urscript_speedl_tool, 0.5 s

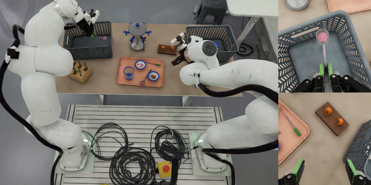R 251 929 702, -17 85 49, 80 -17 57, 81. L -284 912 858, 38 92 -8, -18 -1 -98, 8. Camera 1047, 1 89 45, 100 -1 0

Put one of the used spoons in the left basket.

speedl(in_tool([0.000, 0.000, 0.000, 0.00, 0.00, 0.00]), a=5) # right
rq_move(0) # right
speedl(in_tool([-0.098, -0.012, 0.158, 0.00, 0.03, 0.00]), a=5) # left
rq_move(255) # left
